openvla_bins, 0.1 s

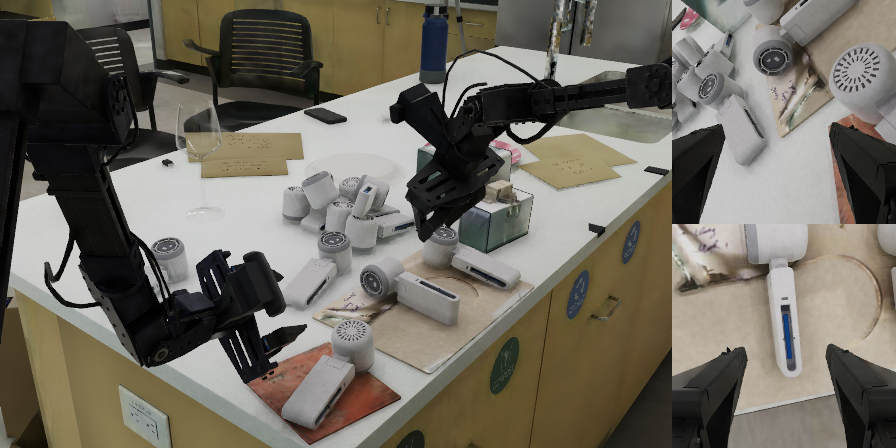R 137 4 987, -21 61 77, 74 -42 53, 47. L -60 97 884, 63 -9 77, 42 88 -24, 62. Camera 577, 0 -91 -42

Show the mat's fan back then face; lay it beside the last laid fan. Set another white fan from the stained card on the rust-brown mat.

127 135 133 128 128 129 188 130 134 116 111 125 104 254
